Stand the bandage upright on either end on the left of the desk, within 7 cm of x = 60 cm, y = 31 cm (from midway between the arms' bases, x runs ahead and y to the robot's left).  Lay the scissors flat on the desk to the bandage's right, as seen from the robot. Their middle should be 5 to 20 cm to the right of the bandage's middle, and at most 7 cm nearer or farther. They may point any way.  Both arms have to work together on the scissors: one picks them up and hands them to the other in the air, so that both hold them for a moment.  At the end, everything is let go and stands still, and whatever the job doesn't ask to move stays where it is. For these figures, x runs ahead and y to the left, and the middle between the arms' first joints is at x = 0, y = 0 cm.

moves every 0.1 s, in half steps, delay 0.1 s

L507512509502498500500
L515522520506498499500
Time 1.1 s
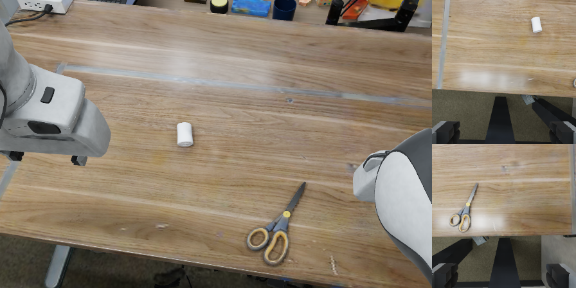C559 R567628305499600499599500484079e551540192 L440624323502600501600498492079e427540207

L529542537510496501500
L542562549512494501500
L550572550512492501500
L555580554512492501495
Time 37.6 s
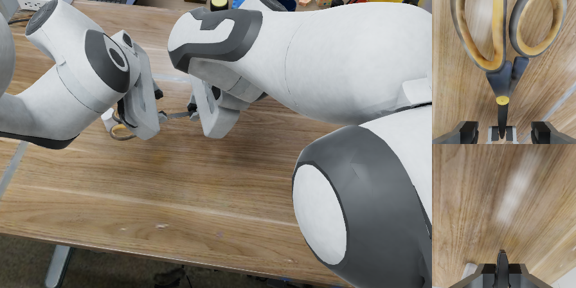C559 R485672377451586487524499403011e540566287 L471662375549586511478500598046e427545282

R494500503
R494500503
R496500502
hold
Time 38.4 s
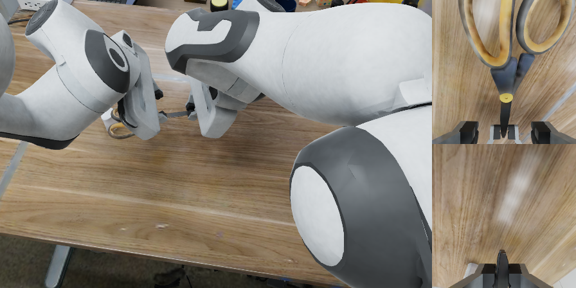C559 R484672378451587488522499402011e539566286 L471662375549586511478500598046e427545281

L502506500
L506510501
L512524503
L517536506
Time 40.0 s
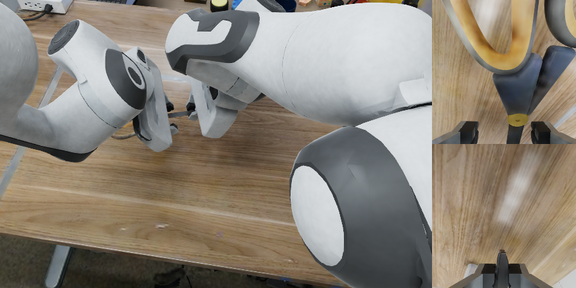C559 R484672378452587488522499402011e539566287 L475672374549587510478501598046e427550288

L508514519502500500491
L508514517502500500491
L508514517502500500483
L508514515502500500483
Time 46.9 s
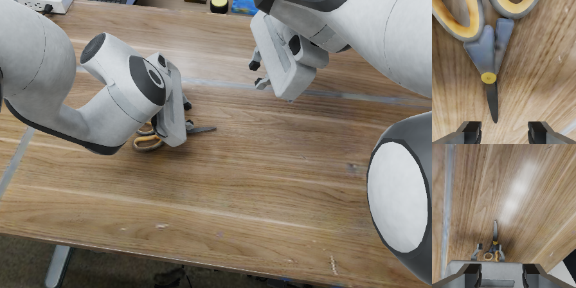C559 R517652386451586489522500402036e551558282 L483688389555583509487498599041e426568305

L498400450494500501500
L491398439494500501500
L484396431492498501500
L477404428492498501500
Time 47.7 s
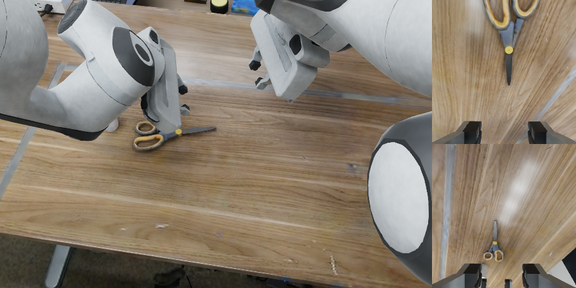C559 R517651386451586489522500403036e552558282 L482664381554583510487497599041e429550289

L486452447492500501500
L487462455492500501500
L489466459494498499500
L489470461494498499500
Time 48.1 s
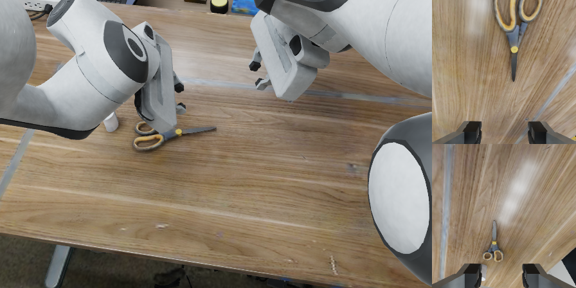C559 R517651385451586488522500403036e552558282 L481659378554584509487497599041e429547284

L491470461494498499500
L491468461
L491468461
L492474465
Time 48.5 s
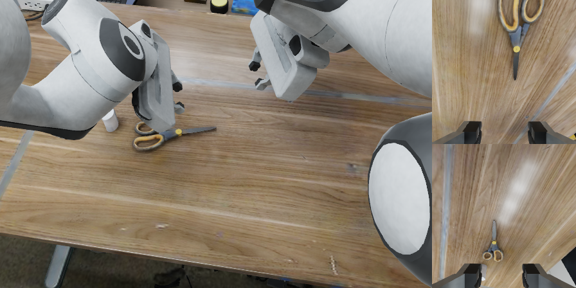C559 R517651385451586488522500403036e551558282 L480657377554583509487498599041e430545282

L492480467
L492484469
L494486470
L494488470
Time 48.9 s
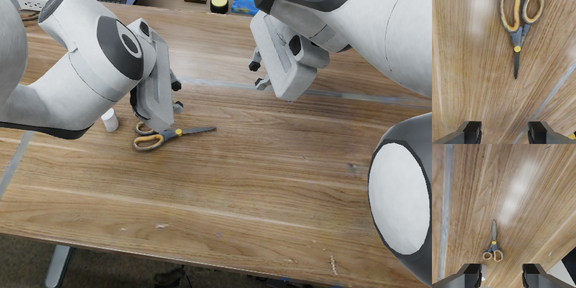C559 R517651385451586488522500403036e551558282 L480656376554584509487498599041e430544280

L495488472
L495486472
L495486472
L495486472
L495486472
L495486472
L495488476
L496490482
L499494490
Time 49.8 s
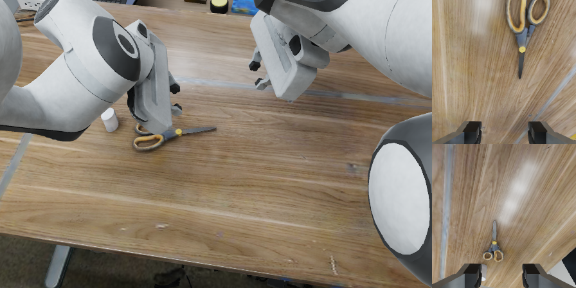C559 R517651385451586489522500403036e551558282 L479654373555583508487500599041e430543278

L500498496
hold
hold
hold
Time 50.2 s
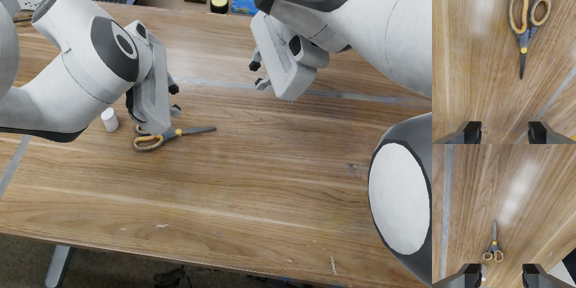C559 R517651385451587489522500402036e551558282 L479654372554584508487500599041e430542277

hold
hold
hold
hold
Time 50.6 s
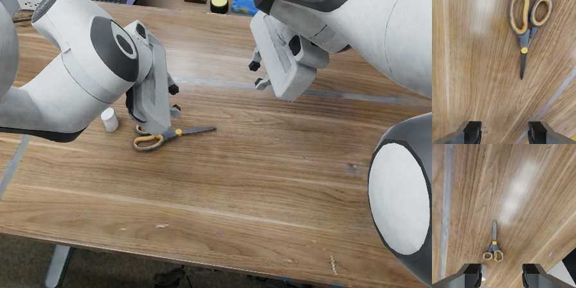C559 R517651385451586489522500403036e551558282 L479654372554584507486500599041e430542277

hold
hold
hold
hold
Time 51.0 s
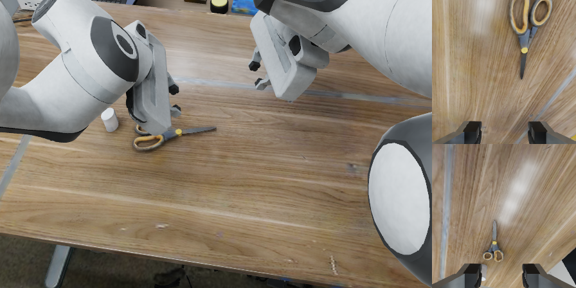C559 R517651385451586489522500403036e551558282 L479654372554584507486500599041e430542277

hold
hold
hold
hold
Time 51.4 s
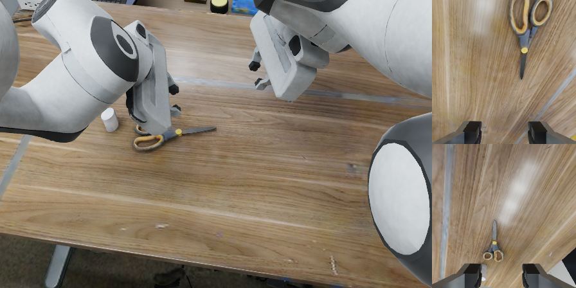C559 R517651385451586489522500403036e551558282 L479654372554584507486500599041e430542277

done
